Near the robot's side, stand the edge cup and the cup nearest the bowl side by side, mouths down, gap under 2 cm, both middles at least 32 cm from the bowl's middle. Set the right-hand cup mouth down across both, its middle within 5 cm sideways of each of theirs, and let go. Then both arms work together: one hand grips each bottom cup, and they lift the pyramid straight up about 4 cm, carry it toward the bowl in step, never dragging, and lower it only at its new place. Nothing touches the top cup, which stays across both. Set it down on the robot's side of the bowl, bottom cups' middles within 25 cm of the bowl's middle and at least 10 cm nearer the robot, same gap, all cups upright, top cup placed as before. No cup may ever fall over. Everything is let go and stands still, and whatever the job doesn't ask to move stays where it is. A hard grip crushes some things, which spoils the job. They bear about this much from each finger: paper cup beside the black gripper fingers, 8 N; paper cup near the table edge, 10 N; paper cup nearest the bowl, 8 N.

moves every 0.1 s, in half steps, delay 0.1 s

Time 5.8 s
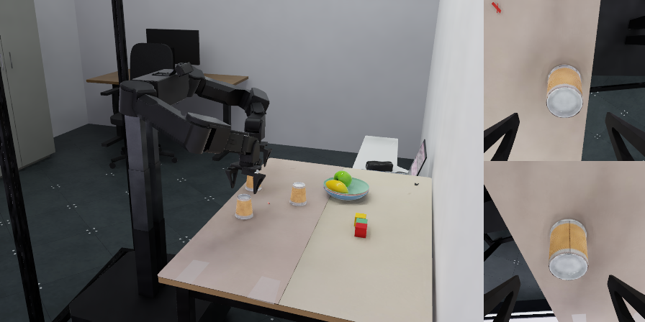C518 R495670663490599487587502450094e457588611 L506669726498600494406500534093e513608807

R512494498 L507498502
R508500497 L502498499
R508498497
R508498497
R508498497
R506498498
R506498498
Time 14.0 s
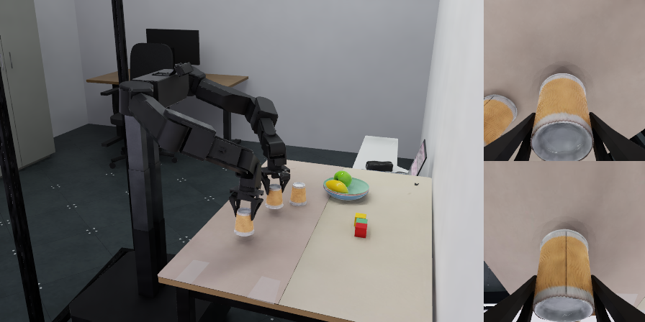C518 R495675615491599485591501458056e442583600 L524675667502600495405500468056e516607746

R499498492e494498496 L492496490e491528499
R498498490 L498502477501496502500
R498498488 L502502470500492500500
R498498490 L500502460500492500500
R500498496e495498498 L495498470e488506474
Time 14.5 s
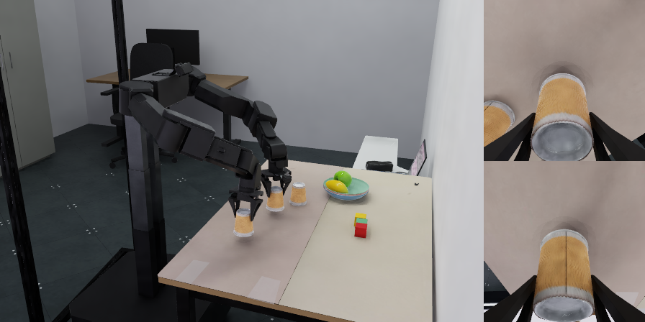C518 R495675614491598485590501457056e441583599 L525676663502600496407500464056e514610742

L499500475500496500500
R500500500 L500500500
L500500500500500500500
L491494505
L492490503
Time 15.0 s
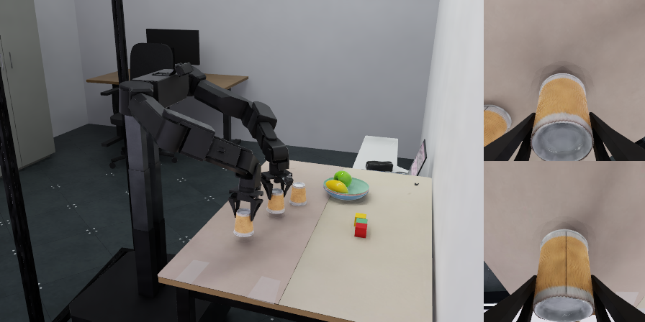C518 R495674614491598485590501457056e441583599 L525677662501600495408499461056e513610740

L494490502e504496505
L501494502
L499496503
L501494502
L501494502
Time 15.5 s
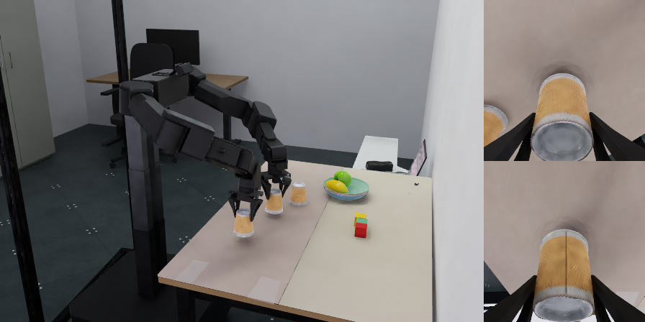C518 R495675613492598485590501457056e441583599 L524677662500600495408498462056e513610740

L503494501
L502496499
hold
hold
hold
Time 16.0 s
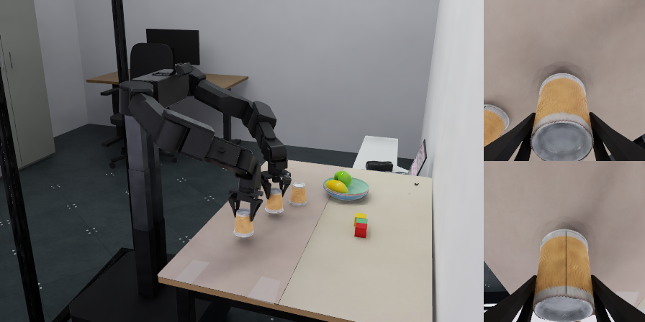C518 R495675613492598485590501457056e441583599 L524676662500600495407498462056e514610742

hold
L500500513
L501500525
L504502541
L504504545e517482541
L499504532e514474527
L500506528
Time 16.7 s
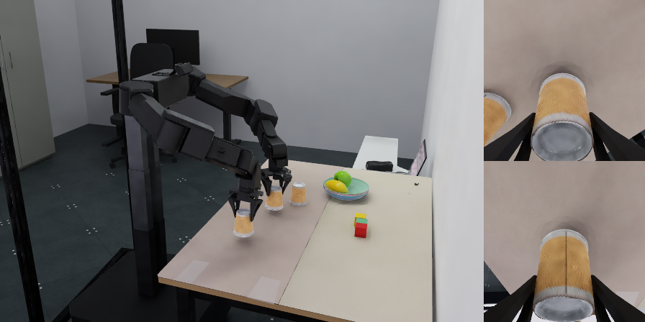C518 R495675613492598485590501457056e441583599 L525677671500600496408498462056e516609748

L499502520
L497508520
L499516515e503486503
L496520506e502486493
L501512504
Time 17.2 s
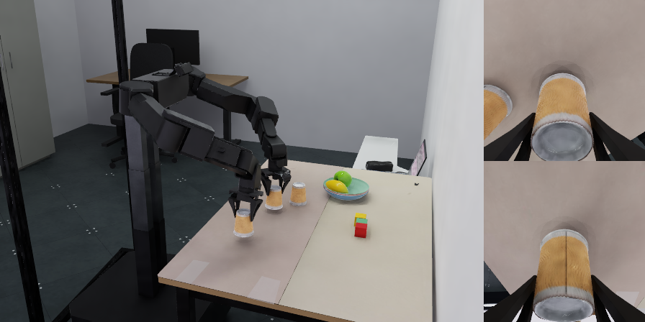C518 R495675613492598485590501457056e441583599 L525679674499600494408497462056e517607751

L501510497
L501514497
L499514498
L499512496e499490485
L500510496e499486485
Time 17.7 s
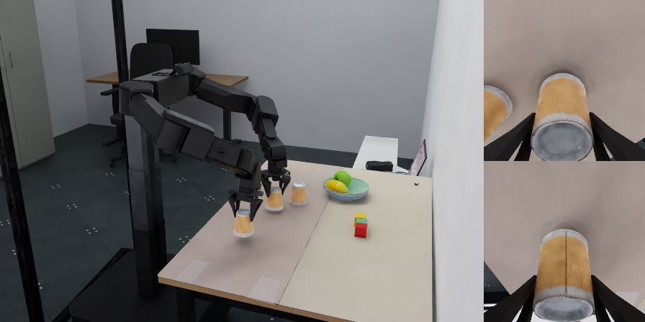C518 R495675613492598485590501457056e441583599 L525681675499600494407497462056e517606751

L502506499
L505500496
L500500496
L500500496
L500500496
L500500494
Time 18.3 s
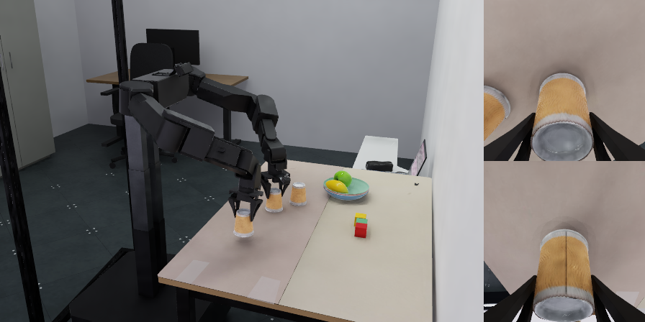C518 R495675613492598485590501457056e441583599 L525682676500600495407498462056e517605750

L497498492
L495498493
L496500495
hold
hold
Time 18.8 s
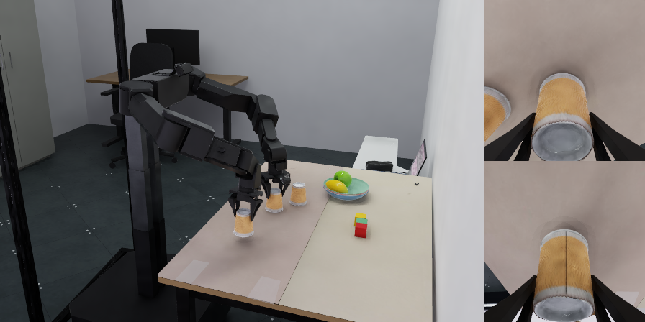C518 R495675613492598485590501457056e441583599 L525682675500600495407498462056e517605750

hold
L500500500500500500527
L500500500500500500527
L500500500500500500515
hold
hold
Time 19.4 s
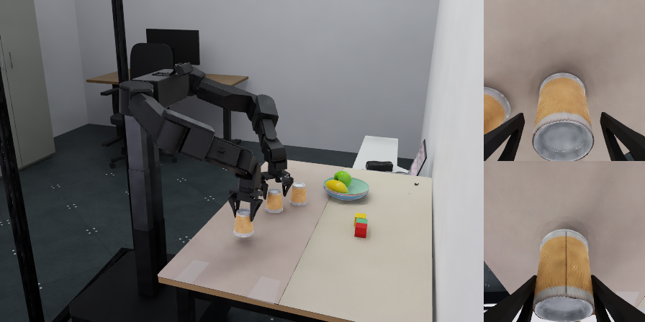C518 R495675613492598485590501457056e441583599 L525682675500600495407498462082e517605749

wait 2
L500492500
L500484500
L500464500
L499448503
L506440511495502498500
L516440520490500497500
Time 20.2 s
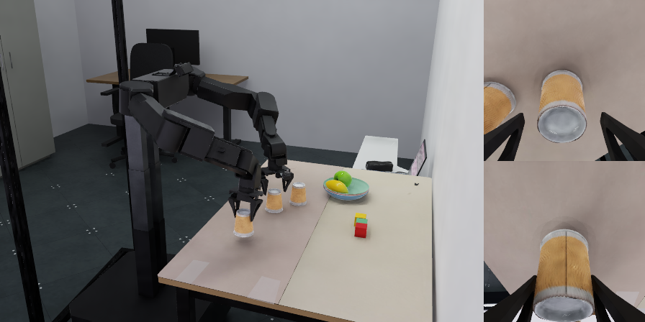C518 R495675613492598485590501457056e441583599 L525676674501600495407499463082e518601751

L543460546485496493500e518470572
L560478559478496491500e517482592
L540490551489496493500
L538500550487496494505
L536502540479500491505
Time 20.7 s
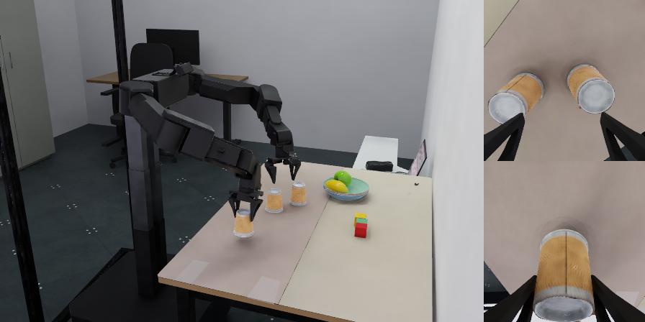C518 R495675613492598485590501457056e441583599 L535668682507598482408500460083e521596764

L540504551483498494500
L533512550492494496500
L523512534492496496500
L517506524490500497500
L517506530492498496500
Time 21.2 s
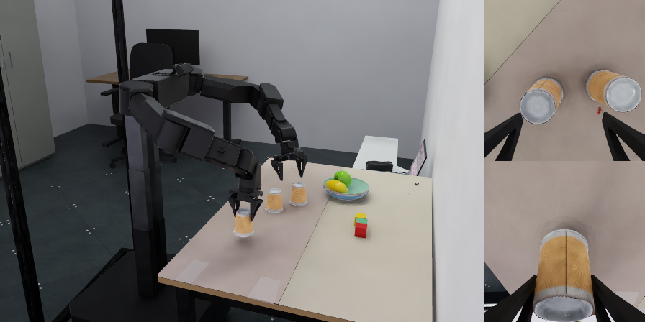C518 R495675613492598485590501457056e441583599 L542667687514594469408500461086e522597774

L525508538494496496500
L515508531496498500500
L511506524496498500500e495520532
L509506518e496518525
L508510523496496501500
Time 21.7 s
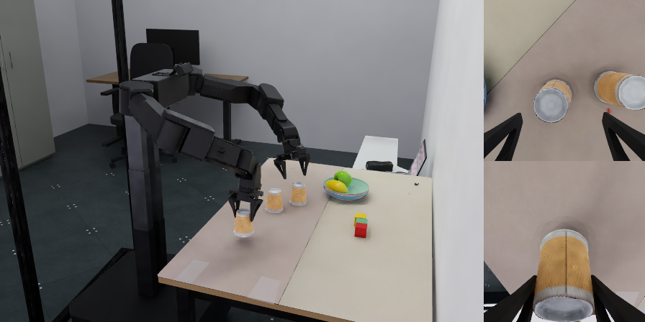C518 R495675613492598485590501457056e441583599 L546667690517592464408501460086e521598779

L511508524496498500500
L515510529496496500500
L512508527
L508508521
L504506516
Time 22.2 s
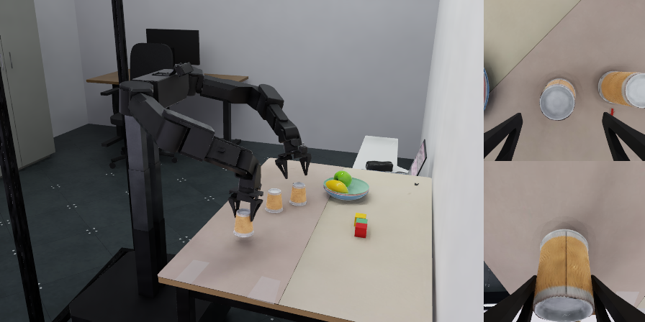C518 R495675613492598485590501457056e441583599 L548667692517591461409500459086e521599782

L503506514
L504506516
L506506515
L505504513
L500502506
hold
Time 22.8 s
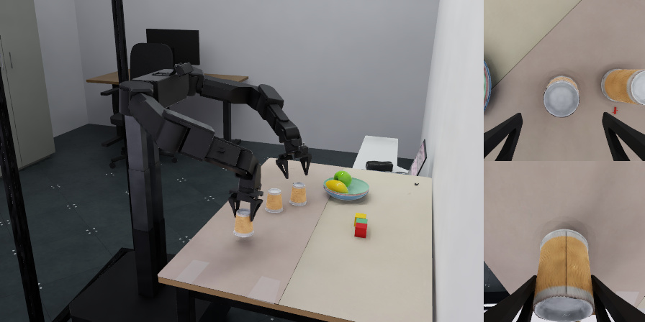C518 R495675613492598485590501457056e441583599 L549668694517591462409500458086e521600784

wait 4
L501522497
L505542496
L500540496
L508534493
L505528479
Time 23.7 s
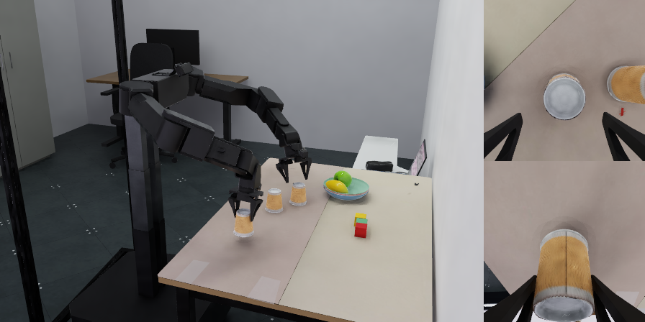C518 R495675613492598485590501457056e441583599 L549673695517590461409499458086e520603784

L502532476
L497532480
L497522486
L499516485
L498516484
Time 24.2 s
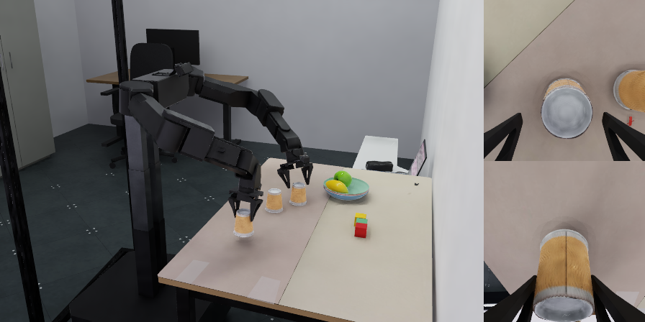C518 R495675613492598485590501457056e441583599 L551678693518590461409500458086e520605780

L497518480
L497520480
L496514484
L498512488
L498512488
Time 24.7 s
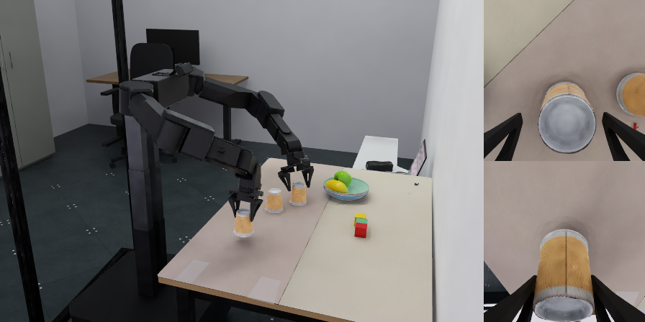C518 R495675613492598485590501457056e441583599 L551681692518590461409499458086e520607778

L497510486
L493508486
L493506486
L493504488
L493504488
L493504488
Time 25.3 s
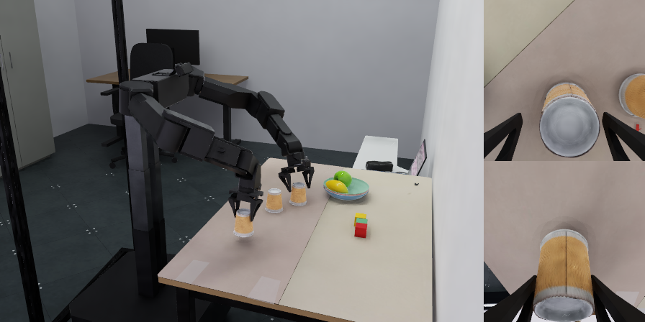C518 R495675613492598485590501457056e441583599 L552682692518590461409500458086e520607778

L494504489
L498502494
hold
hold
hold
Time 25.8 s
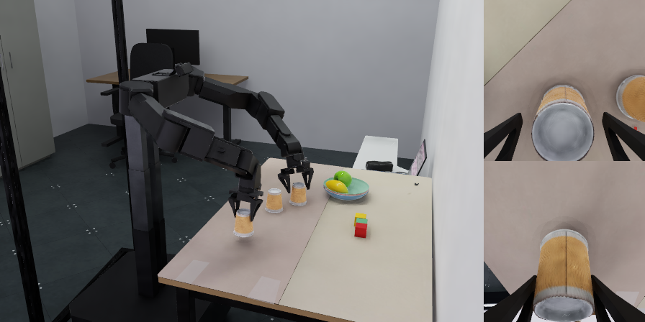C518 R495675613492598485590501457056e441583599 L551682690517591461409500458086e520607776

hold
L500500500499500498468
L500500500499500498468
L498500501500502500482
hold
hold
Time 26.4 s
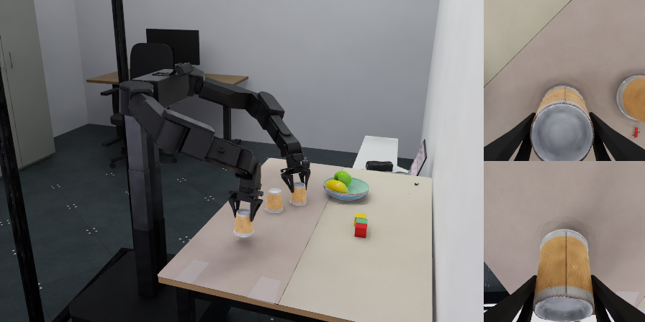C518 R495675613492598485590501457056e441583599 L551682690518590461409500459056e520607776

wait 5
L501492502
L500486500
L500470494
L497458486
L497452463497506499500
L498452443497510499500
L494470421497512499500
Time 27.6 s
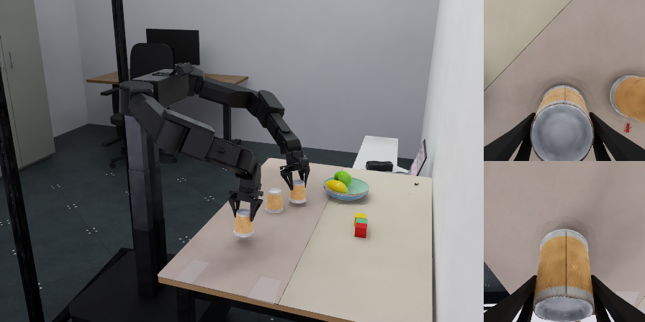C518 R495675613492598485590501457056e441583599 L550678688516591462408500461056e520605775

L497484410496512500500
L504492435498508501500
L507492444499504498500
L505492438499506498500e489506442
L498490441499508498500e489508447
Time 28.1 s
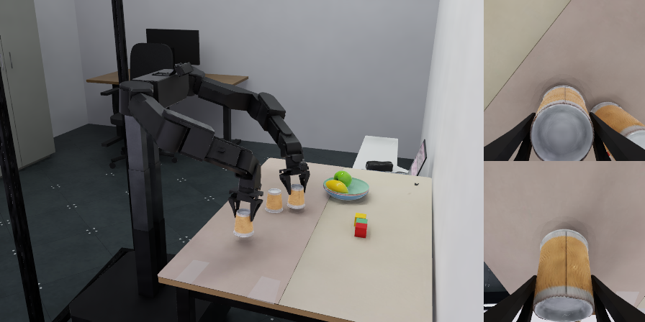C518 R495675613492598485590501457056e441583599 L547677670512591460404501473056e519605759

L479492437496506501500
L468500448500508500500
L472502459500508500500
L455504463500510500500
L451508477500508500500
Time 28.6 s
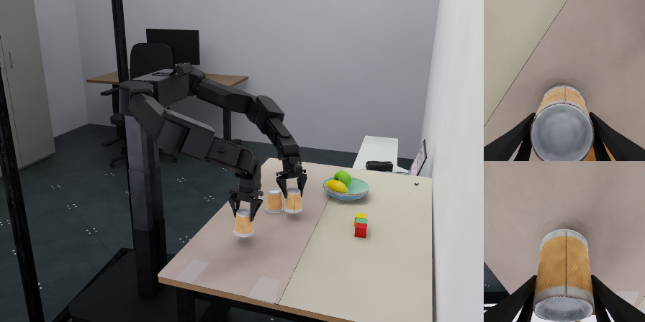C518 R495675613492598485590501457056e441583599 L541675658510590458402500479056e517605750

L446508481501510502500
L456504484501510502500
L464502488500508500500
L466502493500506500500
L463504497501506502500
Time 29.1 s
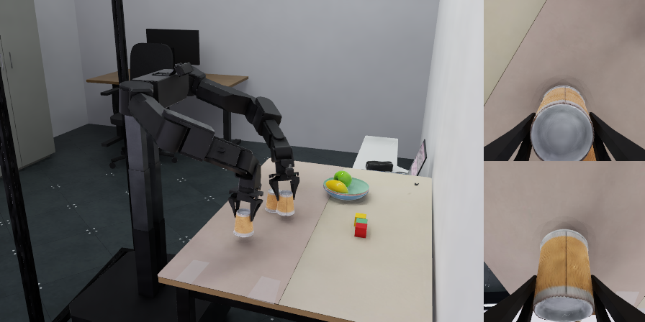C518 R495675613492598485590501457056e441583599 L533676655508590458401501483056e517607748

L470506498500506500500
L479504501e498516507
L482504502501504502500e498516507
L478504499
L483500500
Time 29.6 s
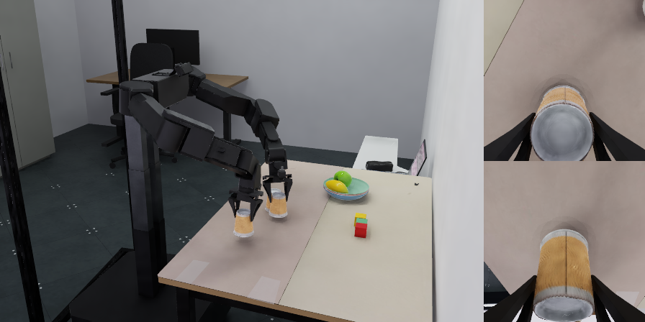C518 R495675613492598485590501457056e441583599 L527678655505591458401500488056e516609749

L485500501498502501500
L492500503
L500500504
L504498505
L504498505
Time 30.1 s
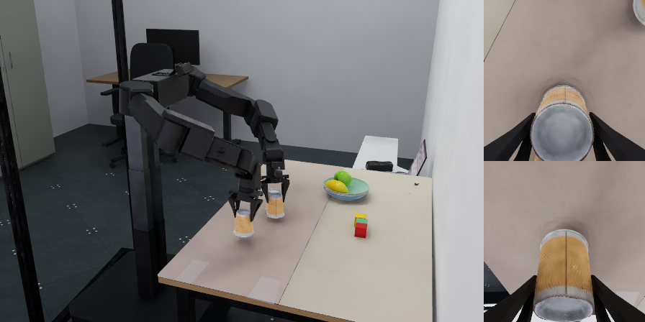C518 R495675613492598485590501457056e441583599 L525678654505590458401500489056e516610749

L504500505
L504498505
L504500505
L504500505
L503500503
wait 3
L500508500
L500514500
L501520502
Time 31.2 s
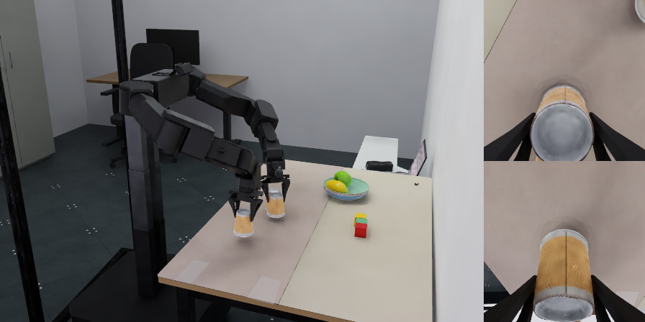C518 R495675613492598485590501457056e441583599 L525678655505590457401500489056e516611749

L501518502
L504518500
L504518499
L502516499
L499514498
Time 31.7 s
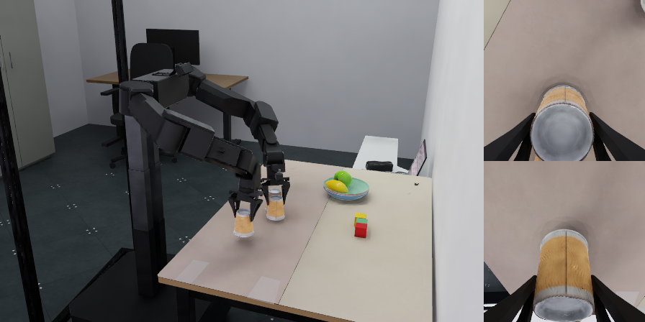C518 R495675613492598485590501457056e441583599 L525681655505590457401500488056e515612750

L499508498
L499506498
L499506498
L499506496
L499504498
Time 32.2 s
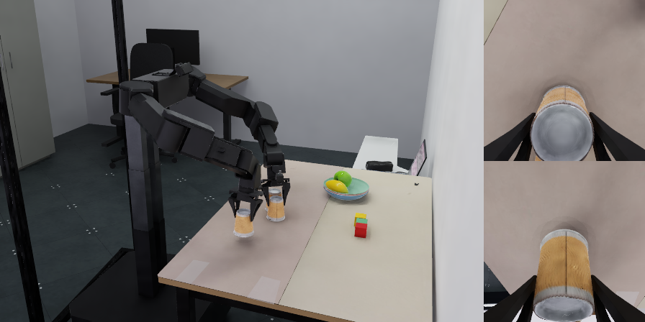C518 R495675613492598485590501457056e441583599 L526682656505590458401500488056e515612749

L496502495
L496502495
L496500495
L496502495500502500523
L497500497500502500523
L497498499500500500513
